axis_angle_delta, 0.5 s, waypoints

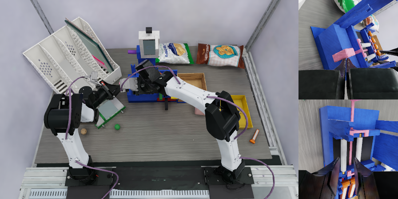R 395 60 136, 42 47 -78, 87 3 49, 24. L 418 180 105, 79 -61 -8, -34 -55 76, 0. Camera -140 21 964, 49 2 -87, -1 -100 -2

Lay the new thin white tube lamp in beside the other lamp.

right position: 1.0 -0.8 1.7; rotation: 0.13 -0.85 -0.50 3.0; gripper: 2.4
left position: 0.0 0.0 0.0; rotation: 0.25 -0.24 0.94 0.1
